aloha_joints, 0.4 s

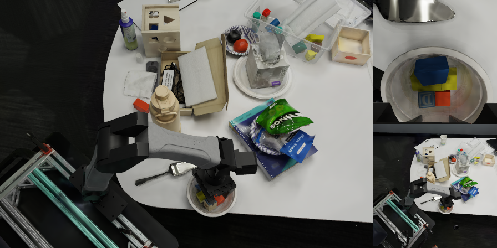R joints -45 114 77 -56 5 -113, 219 -297 72, -9 -2 -100, 93 -37 -7, 41. Camera 20 -348 978, 32 29 -90, 65 -76 -1
[-0.787, 1.985, 1.352, -0.986, 0.083, -1.977, 0.55]

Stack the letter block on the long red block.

[-0.796, 2.023, 1.298, -0.960, 0.084, -1.996, 0.58]
